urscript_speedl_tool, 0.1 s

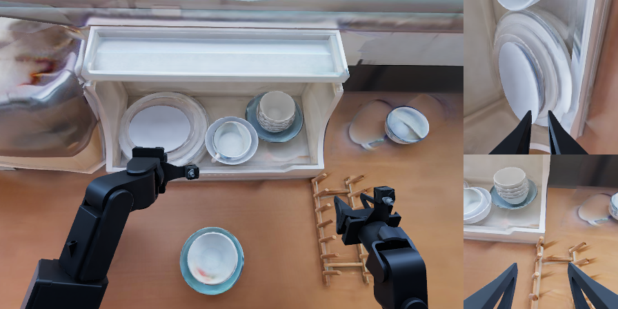R 289 605 149, -10 57 81, 99 0 12, 57. L -146 658 259, 0 77 64, 0 64 -77, 18. Camera 782, 5 92 38, 100 -5 0

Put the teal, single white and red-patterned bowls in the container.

speedl(in_tool([0.000, 0.000, 0.000, 0.00, 0.00, 0.00]), a=5) # right
rq_move(106) # right
speedl(in_tool([0.025, 0.092, -0.081, 0.00, -0.01, 0.13]), a=5) # left
rq_move(140) # left
